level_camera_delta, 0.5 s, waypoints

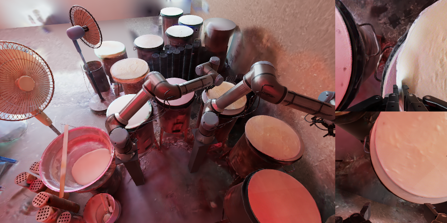R 985 861 545, 0 100 0, -38 0 93, 87. L 352 955 1031, -1 100 -1, 100 1 -5, 9. Camera 1823, 0 77 64, 100 0 0

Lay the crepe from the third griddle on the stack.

R500500500500500500501 L500494501500500499491
